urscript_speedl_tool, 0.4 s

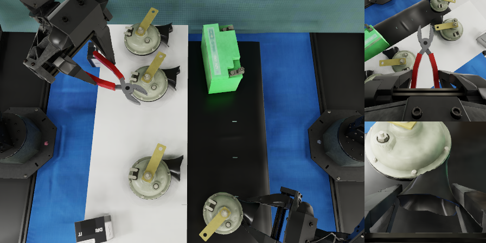R 147 664 -18, -81 51 29, 33 -2 95, 48. L -148 463 234, 40 86 -31, -56 -4 -83, 47. Camera 811, 0 96 28, 100 0 0

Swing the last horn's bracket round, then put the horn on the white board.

speedl(in_tool([0.173, 0.156, -0.041, -0.07, 0.02, 0.03]), a=5) # right
rq_move(239) # right
speedl(in_tool([0.000, 0.000, 0.000, 0.00, 0.00, 0.00]), a=5) # left
rq_move(91) # left
